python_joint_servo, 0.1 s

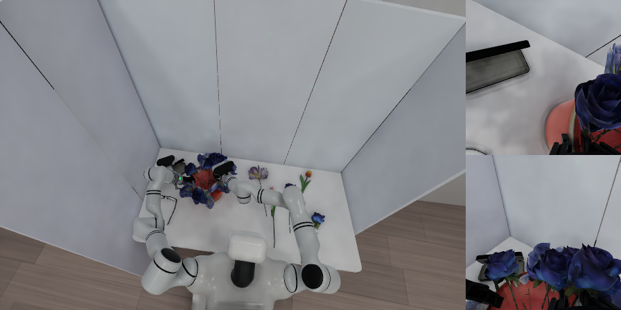R joints 92 102 -158 -63 38 38 77, 519 128 227, 66 41 -64, 52 -85 -1, 24. L joints -40 -98 67 59 134 85 -189, 473 270 157, 34 -31 -89, 16 -91 38, 21. Camera -92 32 1361, 53 2 -85, 5 -100 1
right.servo_j([1.598, 1.773, -2.765, -1.094, 0.671, 0.671, 1.340])
right.gripper.move(0.024)
left.servo_j([-0.695, -1.708, 1.177, 1.036, 2.340, 1.488, -3.302])
left.gripper.move(0.021)

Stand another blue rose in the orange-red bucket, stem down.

right.servo_j([1.602, 1.764, -2.762, -1.116, 0.681, 0.686, 1.344])
right.gripper.move(0.030)
left.gripper.move(0.000)
